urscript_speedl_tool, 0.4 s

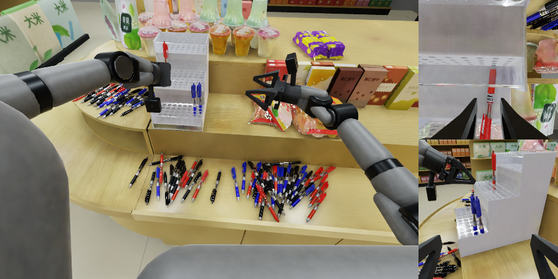R 136 338 558, -92 0 38, 38 1 92, 89. L -155 342 620, 7 54 84, -100 2 7, 23. Base. Camera 661, 0 72 70, 100 0 0

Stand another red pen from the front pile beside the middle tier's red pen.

speedl(in_tool([0.000, 0.000, 0.000, 0.00, 0.00, 0.00]), a=5) # right
rq_move(3) # right
speedl(in_tool([0.110, 0.013, -0.065, -0.05, 0.34, -0.07]), a=5) # left
rq_move(188) # left
set_base([0.000, 0.000, 0.000])
